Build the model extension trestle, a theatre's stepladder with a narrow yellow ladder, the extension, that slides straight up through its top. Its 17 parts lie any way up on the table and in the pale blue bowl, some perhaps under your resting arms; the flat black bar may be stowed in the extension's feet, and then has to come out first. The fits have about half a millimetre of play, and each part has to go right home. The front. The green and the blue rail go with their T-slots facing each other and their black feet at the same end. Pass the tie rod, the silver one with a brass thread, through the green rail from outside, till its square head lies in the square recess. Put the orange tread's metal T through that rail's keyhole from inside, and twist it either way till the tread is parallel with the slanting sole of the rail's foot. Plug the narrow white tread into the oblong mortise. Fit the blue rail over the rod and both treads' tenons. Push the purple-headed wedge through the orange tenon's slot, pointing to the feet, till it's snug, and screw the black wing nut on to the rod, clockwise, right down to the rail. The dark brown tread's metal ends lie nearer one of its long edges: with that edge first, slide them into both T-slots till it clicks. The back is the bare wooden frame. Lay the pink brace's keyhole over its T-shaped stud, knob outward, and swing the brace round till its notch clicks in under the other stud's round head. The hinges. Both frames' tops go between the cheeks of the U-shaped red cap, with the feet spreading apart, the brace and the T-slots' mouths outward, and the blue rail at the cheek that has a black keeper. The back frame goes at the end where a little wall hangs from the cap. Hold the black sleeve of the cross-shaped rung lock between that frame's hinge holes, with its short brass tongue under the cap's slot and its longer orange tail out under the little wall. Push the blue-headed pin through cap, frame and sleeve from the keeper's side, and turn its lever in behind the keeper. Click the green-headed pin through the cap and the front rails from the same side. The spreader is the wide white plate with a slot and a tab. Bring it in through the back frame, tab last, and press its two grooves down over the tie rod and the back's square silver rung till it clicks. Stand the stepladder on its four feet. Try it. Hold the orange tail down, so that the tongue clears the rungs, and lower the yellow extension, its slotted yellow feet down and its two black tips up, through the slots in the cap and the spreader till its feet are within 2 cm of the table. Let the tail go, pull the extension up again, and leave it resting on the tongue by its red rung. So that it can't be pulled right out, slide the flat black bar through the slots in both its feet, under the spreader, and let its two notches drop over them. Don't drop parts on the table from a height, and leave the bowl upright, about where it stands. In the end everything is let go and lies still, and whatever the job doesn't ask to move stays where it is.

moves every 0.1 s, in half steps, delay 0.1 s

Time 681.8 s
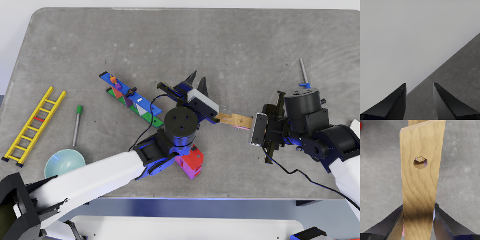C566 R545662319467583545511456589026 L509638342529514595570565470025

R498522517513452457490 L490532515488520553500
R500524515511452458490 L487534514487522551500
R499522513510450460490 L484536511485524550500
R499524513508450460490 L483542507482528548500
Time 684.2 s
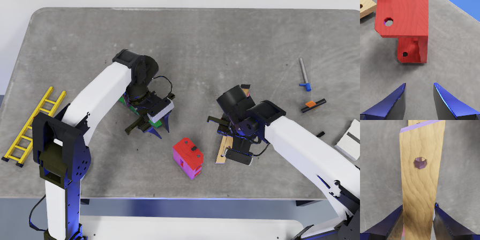C566 R537682324501596529405492529026 L488686317543575451424502436025

L534530459480504487500
L522514475492500494500
L511504487495498497500
L503498495
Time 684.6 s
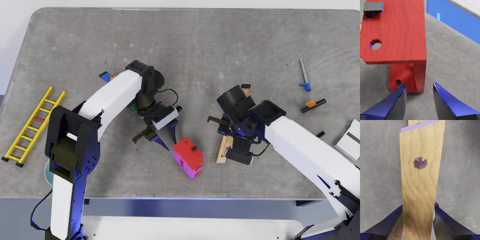C566 R537682325501596529405492530026 L492690313545572447422502437025

L503494495
L502494493
L500494494
L500494494
L500494494
L500494494
L500494494
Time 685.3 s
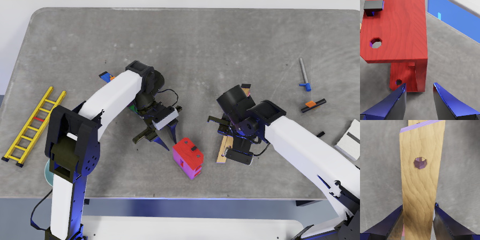C566 R537682325501596529405492529026 L492690313546571447423502437025

L501494496
L501496496
hold
hold
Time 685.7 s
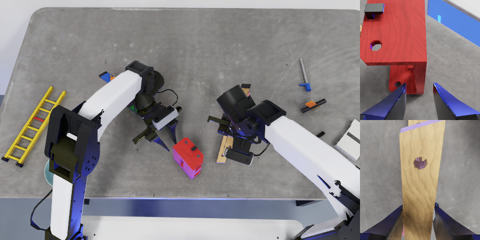C566 R537682325501596529405492529026 L492689313546571446423502436025

L507506490
L512514484498500501500
L513514488
L512514490
L510512493
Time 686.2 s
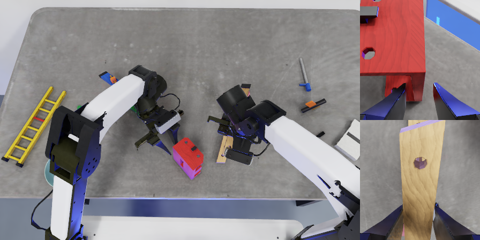C566 R537682325501596529405492529026 L493692310546570445423500436025

L510512493
L510510493
L509506495
L509506495
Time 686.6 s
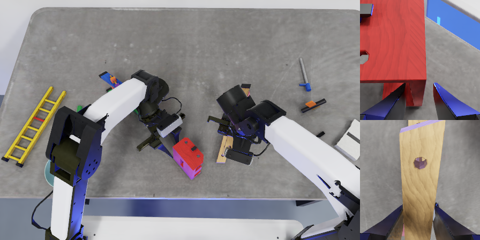C566 R537682325501596529405492529026 L495694308545570445423500436025

L509508493
L507508494
L506504498
hold
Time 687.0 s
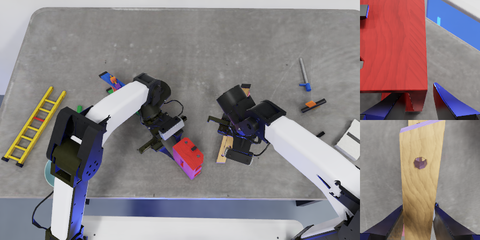C566 R537682325501596529405492529026 L496695307545570445423500436025

L502500501499500498474
L502500501499500498474
L502500501500500500487
L502500501500500500491
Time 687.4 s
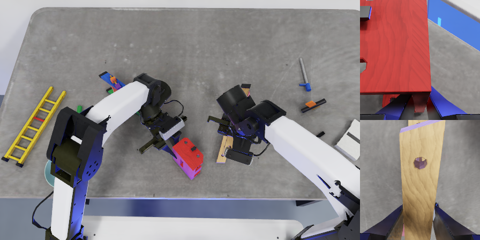C566 R537682325501596529405492529026 L496695307546570445423500436010

L500500500500500500491
L500500500500500500491
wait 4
L502496493500482500491
L504492486500462500491
L509492487500448500491
L515494494499444496491
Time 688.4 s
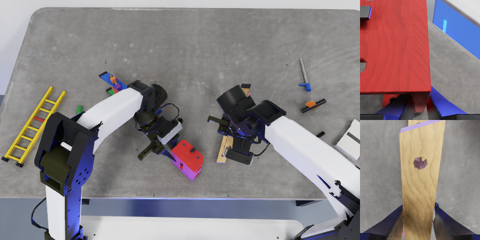C566 R537682325501596529405492529026 L495694304554571455436499423010

L519494495500444494491
L522494496501444496491
L525496499503444495491
L523498502503444497491
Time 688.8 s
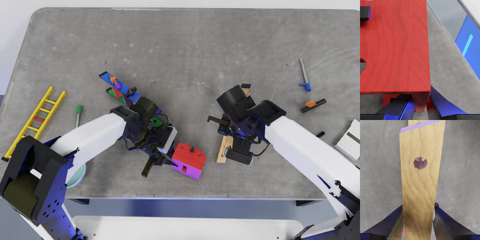C566 R537682325501596529405492529026 L497694300566570475466498406010

R494502500 L524500506503442497491
R488502501 L523504508504442499491
R484504500 L516502514504460499491
R485506500 L506500515502480499491
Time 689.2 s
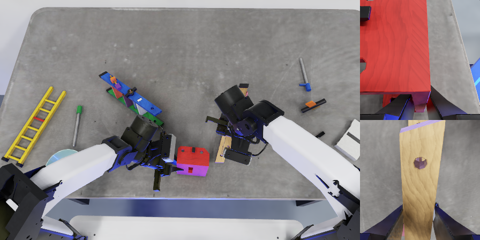C566 R535682325501596529404493528026 L500695299572570497496499400010

R485506500 L501502512502492501491
R484504502 L501502510504496501491
R490502501 L501502510504496501491
R496502501 L499502511504496501491
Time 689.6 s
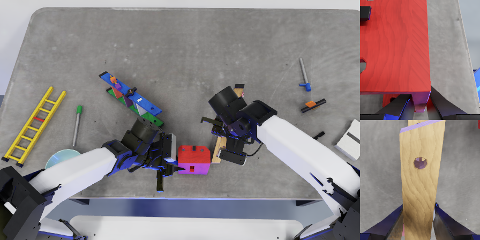C566 R532682325501596529404493528026 L501695299572569497498498400010

L499502511505496503491
L501502510505498503491
L499502511505498503491
L499502511505496503491
L499502511504496501491
L499502511504498501491
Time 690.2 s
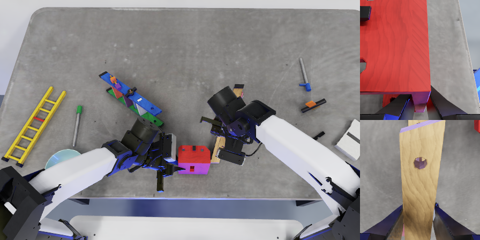C566 R532682325501596529405493529026 L501695299572569497498498400010

L499502511504498501491
L499502511504498501491
L501502510505496503491
L499502511505496503491
L499502511505498503491
L499502511504498501491
L498502509
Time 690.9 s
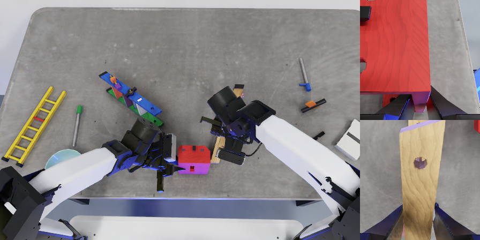C566 R532682325502596529405493529026 L501695299572569497498498400010

L498502509
L499502511504496501491
L499502511504496501491
L501502510505498503491
L501502510505498503491
L499502511505498503491
L499502511504496501491
L499502511
L499502511504498501491
L499502511505498503491
R499500496499500498490 L499502511505498503491
R498500492497502497490 L498502509505498503491
R498500492 L498502509
R500500494 L499502511504496501491
R497500497 L499502511
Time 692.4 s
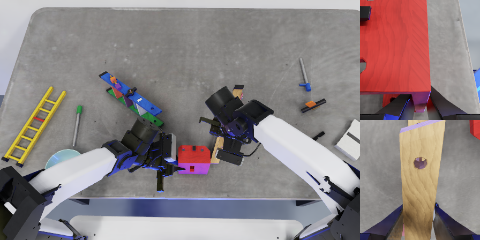C566 R532682324503596528405494530026 L501695299572570497498498400010

R493502496 L499502511505498503491
R489502497 L499502511505498503491
R489502499 L499502511505496503491
R491504498 L499502511
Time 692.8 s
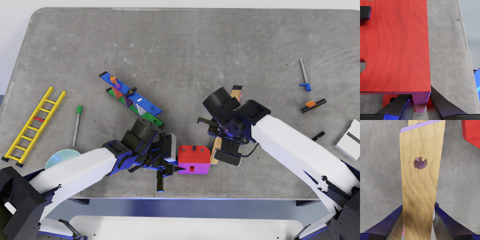C566 R530682324503596528405494530026 L501695299572570497498498400010

R495506497 L499502511505498503491
R496506499498500499490 L499502511
R494506502496500495490 L499502511
R492504502494500493490 L499502511
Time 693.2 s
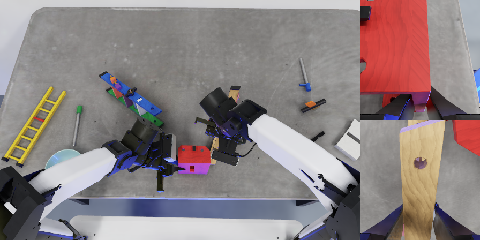C566 R529683324504596528405495530026 L501695299572570497498499400010

R494504500493500491490 L499502511
R493504498493500490490 L498502509
R493502496493500490490 L500502506
R492500494496500495490 L500502506
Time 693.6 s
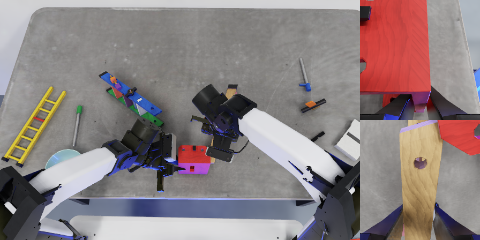C566 R527683325509596525405501530026 L501695299572570497498498400010

R492500494 L500500506
R496500495 L500500506
R498500494 L500502506
R499500496 L500500506
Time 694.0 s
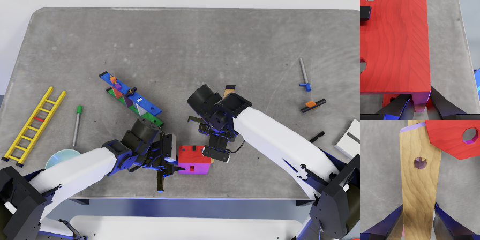C566 R526683325510596525405502530026 L501695299572570498498499400010

R499500496 L500500506
R499500496 L500500506
R499500496 L500502506
R499500496 L500502506
R499500496 L499500504
R499502496 L499500504
L499500504
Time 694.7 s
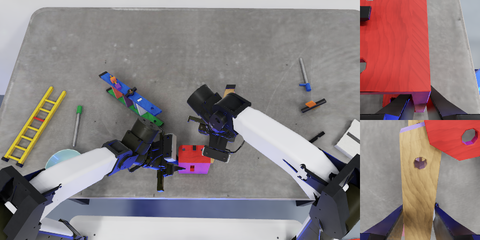C566 R526683325510596525405503530026 L501695299572570498498500400010

hold
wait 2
R496500499499500504490
R494502500502502506490
R487502497500502508490
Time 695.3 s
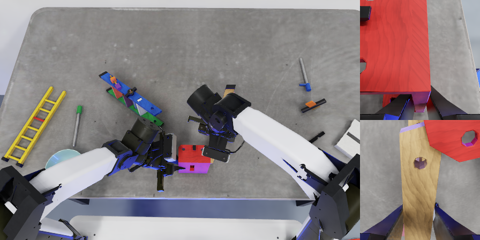C566 R526683325510596525405502531026 L501695300571570499498500400010

R483500498500500508490
R482500497498500509490
R480500495498500509490
R476500494497500511490
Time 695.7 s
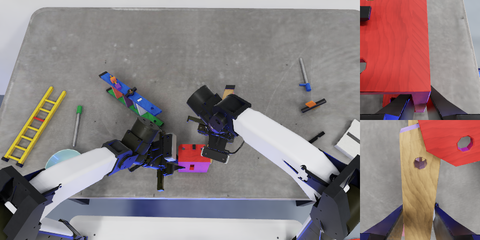C566 R525683325509596526405501531026 L500695300571570499499501400010

R476500494497498511490
R474500495496498509490
R469500492496498509490
R471500493498500509490
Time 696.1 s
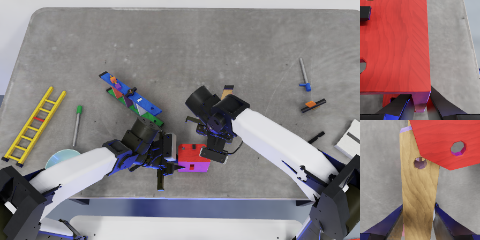C566 R523683324508596526405500531026 L500695300571570500499501400010

R473500493498500509490
R473500493498500509490
R475500492496498509490
R477502492497500503490
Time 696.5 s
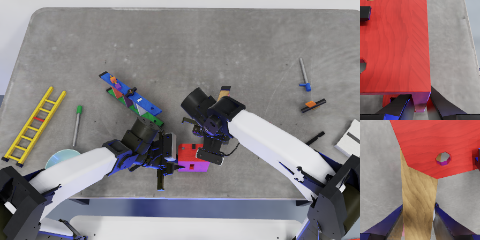C566 R521683324508596526405499531026 L500695300571570500499501400010

R478502489499500498490
R483502492
R491500496
hold
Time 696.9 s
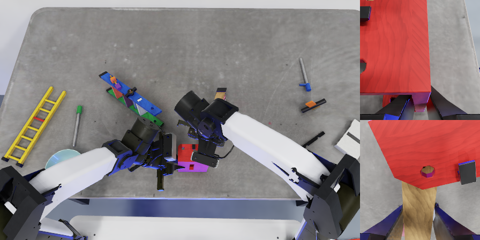C566 R519683322509596526405500530026 L500695300571571500499501400010

hold
R497500503
R493498506503498503490
R491498511505498505490
R485496514506498507490
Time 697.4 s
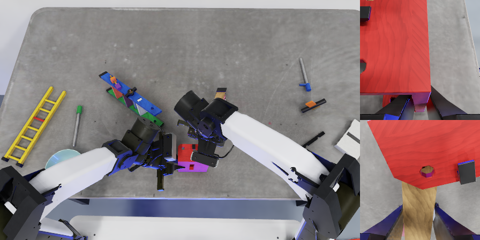C566 R518683323508596526405500530026 L500695300571571500499501400010

R491498511503498503490
R497502505500498500490
hold
hold
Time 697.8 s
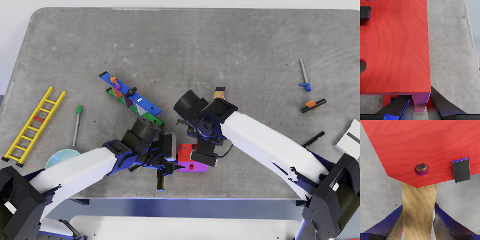C566 R518683323508596527405499530026 L500695300571571500499501400010

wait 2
R499500502500500500522
R499500502500500500522
R501500502500500500518
R503504497
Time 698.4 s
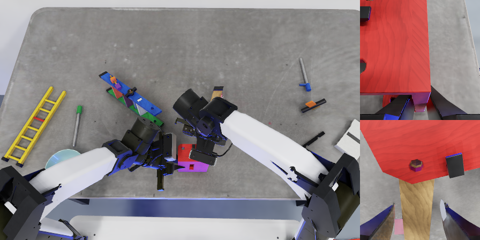C566 R517683324507596528405498530046 L500695300571571500499501400010

R505504496
R505504496
R505504496
R503476489
R502448483
R513442494497514503500 L502500499499500498515
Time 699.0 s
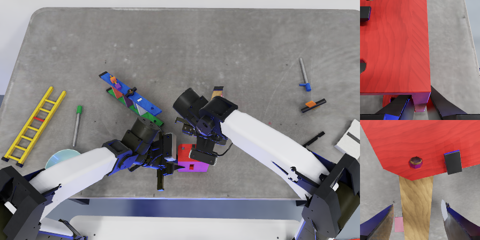C566 R517677323506596528405497530046 L500695300571571500499501400011

R527456509498532509500 L502500499499500498515
R545484529497548513500 L490488501499500498511
R549500540498556517500 L478474504
R550510546499558519500 L472464506
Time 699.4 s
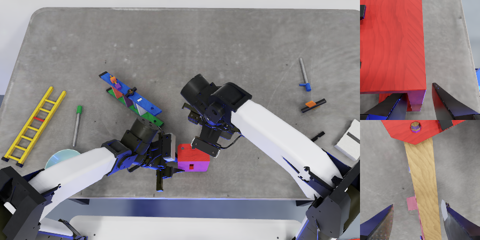C566 R524673328506596526415491552046 L498693299571570498499498400023

R547512549500558521500 L472464506
R547514549500558521496 L483474507
R549514549500558521500 L493486506
R549512549502558522494 L500494506
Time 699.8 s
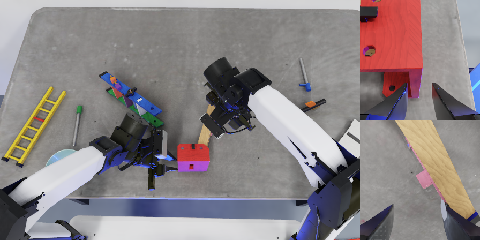C566 R535675338503597525445481581042 L495690299571570498499498400023

R551512550504560522500 L502492508506498500500
R553512550504560522494 L503492510506498500500
R555514547501560520500 L501494510
R557512547502558522494 L499496511
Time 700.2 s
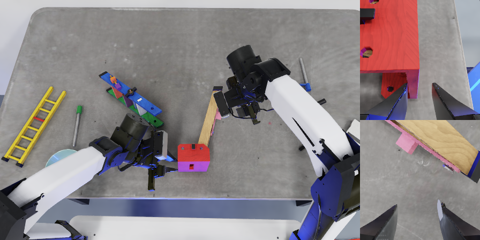C566 R546678347500596526481474595035 L495689299571570498498498400023

R557512549502558522500 L499496511
R559510548504558522494 L499496513
R561508547504558522500 L499496511
R562508545504558524500 L499496511
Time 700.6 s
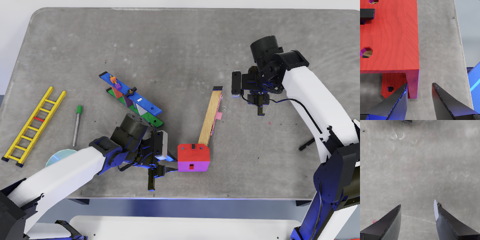C566 R558679356498596529519472594029 L495689299571570498498498400023

R567508546506560523500 L499496511
R569508545506560523500 L499496513
R569506545506558523500 L499496511
R571508545506558523500 L499496511
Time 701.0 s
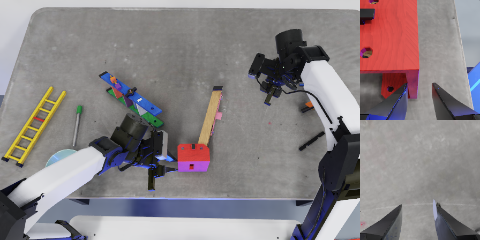C566 R569681363497594533551473582029 L495689299571570498498498400023

R572508544506558523500 L499496511
R574508544507558525500 L499496513
R576508543507558525500 L499496513
R580512542507558525500 L501496510
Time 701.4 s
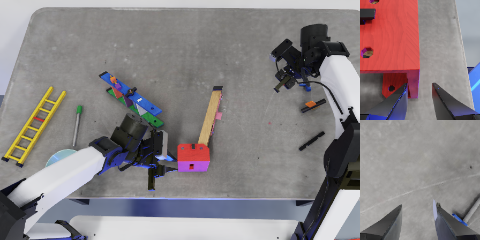C566 R586683372497593538582481553029 L495689299571570498499499400023

R581514544509558525500 L500496508
R583520545509558525500 L500496508
R584524549509556525500 L500496508
R579542553508552523500 L500496508
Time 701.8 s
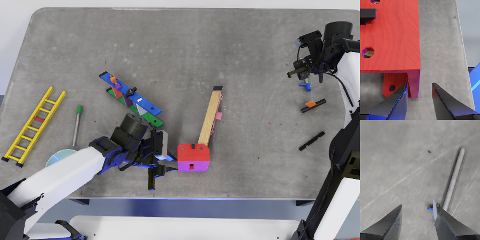C566 R601687380498590543598492520029 L495689299571570499499499400023

R574554556508548523500 L500496508
R545558550504532515500 L500496506
R523552539503518510500 L501496504
R504528522503506503500 L501498504
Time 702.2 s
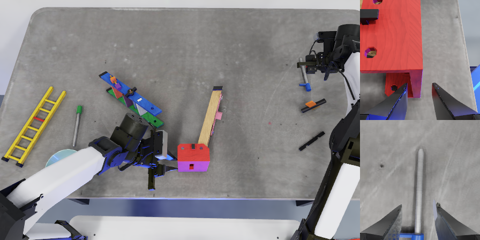C566 R609696388499589545600500503029 L495689299571571500499500400023

R499510511
R498500507
R499502504
R499502502
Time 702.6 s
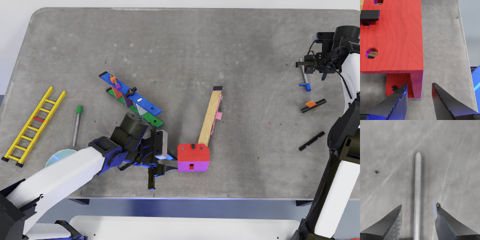C566 R609697389499589546600500502029 L495689300571570500499500400023

hold
hold
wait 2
R499502498516502500500
R500504492534502501500
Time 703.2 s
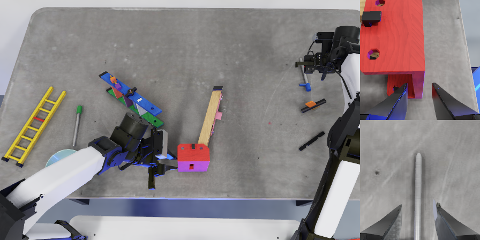C566 R609699388499588547600501502029 L495689300571570500499501400023

R504500499544500500500
R508494508545500498500
R507492510529500498500
R505490511514500498500
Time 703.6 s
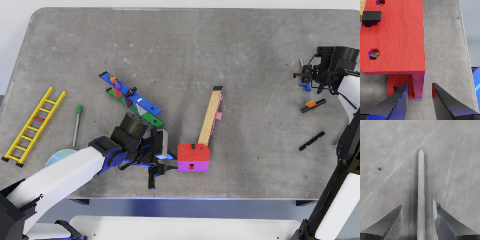C566 R608701386498576565600501502029 L495689300571570500499501400023

R504490507
R505494503
R504498501
R504498501
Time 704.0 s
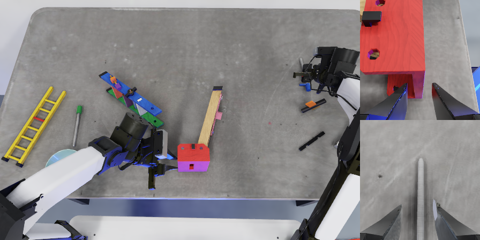C566 R609700387498574567600500502029 L495689300571570500499501400023

R504498501
R504498499
R504498499
R504498501
R504498501
R504498501
R504498501
R504498501
R504498501
R504498501
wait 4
R501514512
R502526522
R499526519
